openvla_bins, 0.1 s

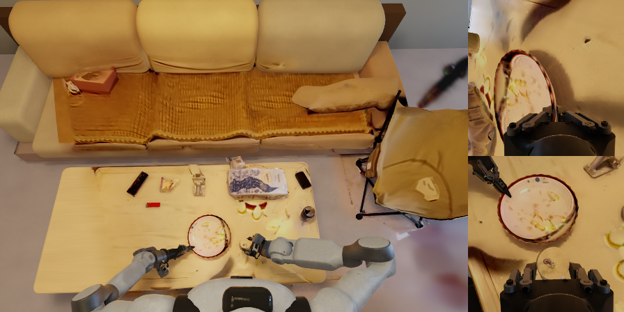R 54 433 1402, -45 16 88, 47 -79 39, 50. L -216 482 1499, 65 2 76, -59 64 48, 9. Camera 1598, 1 -44 -90

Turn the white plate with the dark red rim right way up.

119 126 130 128 129 128 113 128 128 128 128 128 129 70
